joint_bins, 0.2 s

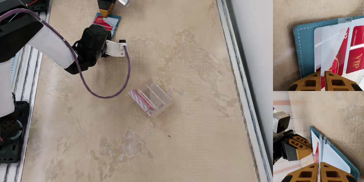R joints 41 115 43 42 -30 74, 292 54 41, 25 86 -44, -13 -42 -90, 0. L joints -3 113 62 -51 41 17, 276 180 19, -20 -65 -74, -22 -70 68, 0. Camera 382 -537 753, 2 44 -90, 100 -3 1

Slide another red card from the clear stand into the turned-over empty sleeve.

128 128 128 127 128 128 0 128 128 128 128 128 128 0
